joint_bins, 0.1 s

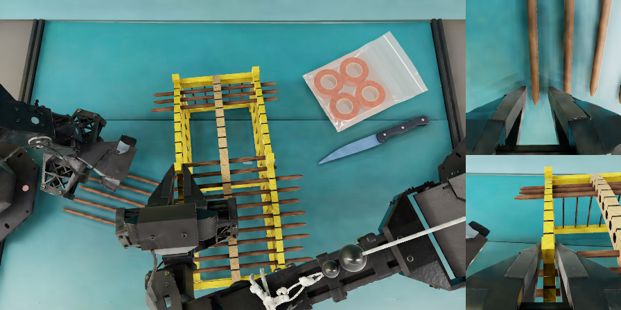R joints 22 50 -39 -69 100 106, -4 85 190, 95 10 -31, 10 -99 -3, 9. L joints 17 -7 62 1 35 34, 55 281 12, 1 1 -100, -96 29 0, 16. Camera -135 6 694, 29 1 -96, 0 -100 -1

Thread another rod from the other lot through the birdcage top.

128 128 128 128 128 128 0 128 128 127 128 129 128 51
